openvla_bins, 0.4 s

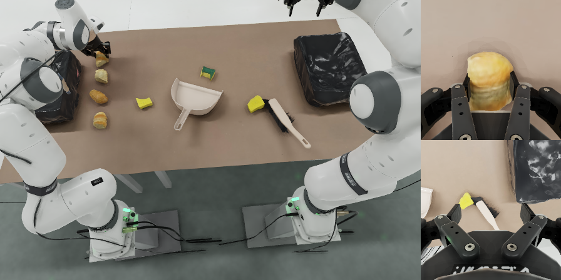R 316 -423 850, 6 45 89, 99 6 -9, 88. L -535 -411 1240, -2 25 97, 99 -14 6, 49. Camera 974, 0 -41 -91

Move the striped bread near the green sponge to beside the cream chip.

128 128 128 128 128 128 255 128 128 128 128 128 128 43
